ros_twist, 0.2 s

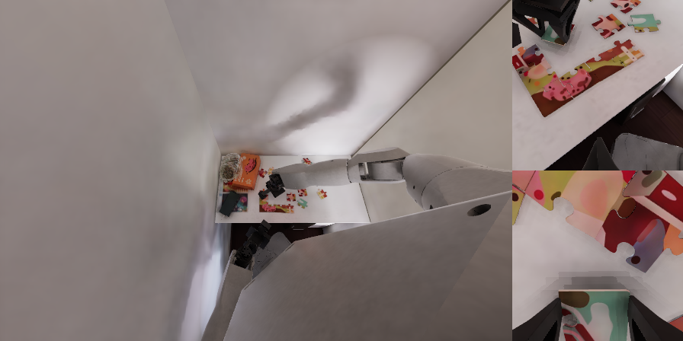R 368 -274 25, -2 0 -100, 100 -9 -2, 45. L 238 -92 136, 20 -75 -63, -97 -25 -1, 0. Base. Head -38 65. Camera 183 7 983, 35 -27 -90, -62 -79 0

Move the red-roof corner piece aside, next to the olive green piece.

right_twist: {linear: {x: 0.025, y: -0.014, z: -0.022}, angular: {x: -0.02, y: -0.04, z: -0.32}}
right_gripper: {position: 0.040}
left_twist: {linear: {x: 0.000, y: 0.000, z: 0.000}, angular: {x: 0.00, y: 0.00, z: 0.00}}
left_gripper: {position: 0.000}
cmd_vel: {linear: {x: 0.000, y: 0.000}, angular: {z: 0.00}}
head: {pan: 0.00, tilt: 0.00}
